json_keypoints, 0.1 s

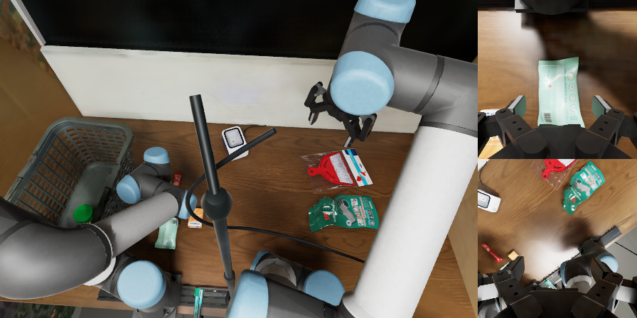R 276 -203 576, 0 0 -100, -66 -75 0, 85. L 238 260 69, -41 1 -91, 1 100 0, 85. Camera -145 -12 1081, 55 2 -83, 5 -100 1
{"right": {"points": [276.0, -203.5, 696.4, 310.7, -163.8, 576.5, 241.8, -242.9, 576.3]}, "left": {"points": [286.6, 259.0, 178.9, 238.5, 312.3, 69.4, 237.3, 207.7, 69.0]}}

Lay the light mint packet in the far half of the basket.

{"right": {"points": [275.9, -203.3, 696.3, 310.6, -163.7, 576.4, 241.8, -242.7, 576.2]}, "left": {"points": [286.6, 259.0, 176.2, 238.2, 312.3, 66.9, 237.0, 207.7, 66.4]}}
